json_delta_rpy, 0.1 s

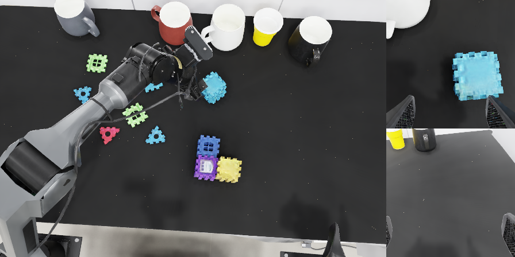R 97 -330 201, 89 -12 -44, -15 -99 -2, 100. L 441 -5 82, 33 -37 -87, -79 -62 -4, 66. Camera 98 -28 798, 28 2 -96, 8 -100 0

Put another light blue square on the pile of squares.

{"left": {"position": {"x": 1.3, "y": 22.6, "z": -5.3}, "rotation": {"roll": 0.5, "pitch": -0.3, "yaw": -2.3}, "grip": 0.67}}
